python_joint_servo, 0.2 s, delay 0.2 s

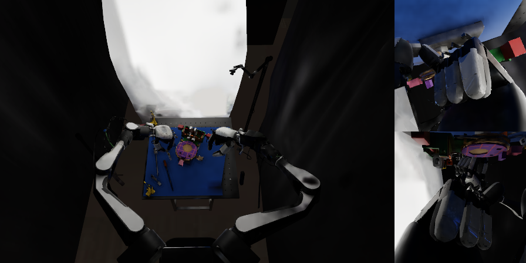R joints -21 -50 69 104 -34 -129, 396 -99 168, -53 82 -19, -85 -53 6, 22, tips 47 98 66, 49 50 71, 27 75 4, 40 74 -11, 54 71 -26. L joints 25 -78 112 93 -62 -30, 466 141 44, -70 -32 -64, 40 -92 1, 11, tips 31 -93 69, 27 -57 71, 13 -73 13, 26 -76 -3, 41 -77 -15. Camera -139 -24 1206, 53 0 -85, 0 -100 0
right.servo_j([-0.360, -0.876, 1.202, 1.814, -0.588, -2.247])
right.gripper.move(0.022)
right.move_thumb(0.047, 0.098, 0.066)
right.move_index(0.049, 0.050, 0.071)
right.move_middle(0.027, 0.075, 0.004)
right.move_ring(0.040, 0.074, -0.011)
right.move_little(0.054, 0.071, -0.026)
left.servo_j([0.438, -1.367, 1.955, 1.618, -1.074, -0.523])
left.gripper.move(0.011)
left.move_thumb(0.031, -0.093, 0.069)
left.move_index(0.027, -0.057, 0.071)
left.move_middle(0.013, -0.073, 0.013)
left.move_ring(0.026, -0.076, -0.003)
left.move_little(0.041, -0.077, -0.015)

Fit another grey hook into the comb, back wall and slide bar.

right.servo_j([-0.338, -0.893, 1.244, 1.623, -0.586, -1.963])
right.gripper.move(0.031)
right.move_index(0.049, 0.049, 0.071)
left.servo_j([0.348, -1.251, 1.779, 1.646, -1.055, -0.446])
left.gripper.move(0.000)
